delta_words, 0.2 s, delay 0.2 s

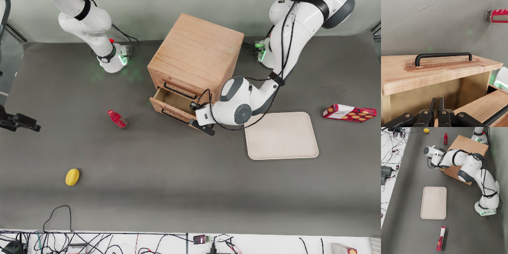R -17 854 399, -48 77 42, -76 -60 24, 8. Camera 1046, -4 94 34, 100 4 0

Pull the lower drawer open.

R left 14 down 29 tipaway 0 close 1
